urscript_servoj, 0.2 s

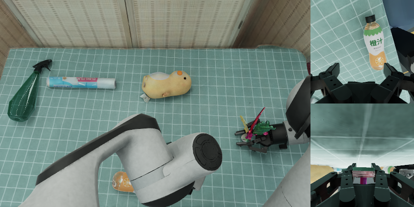R joints -21 40 -24 -125 52 92 -41, 328 -378 29, 1 91 -42, -100 2 0, 31. L joints -34 -9 -24 -150 9 126 12, 219 -36 164, 3 32 -95, -86 50 14, 85. Camera 140 -45 880, 38 -1 -92, -4 -100 -1
servoj([-0.3707, 0.6975, -0.4247, -2.1831, 0.9057, 1.6045, -0.7136]) # right
rq_move(162) # right
servoj([-0.5973, -0.1639, -0.4265, -2.6150, 0.1604, 2.1966, 0.2087]) # left
rq_move(0) # left

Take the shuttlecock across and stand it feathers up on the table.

servoj([-0.3727, 0.7128, -0.4165, -2.1733, 0.9143, 1.6141, -0.7177]) # right
servoj([-0.5975, -0.1565, -0.4233, -2.6274, 0.1007, 2.1970, 0.1618]) # left
rq_move(1) # left
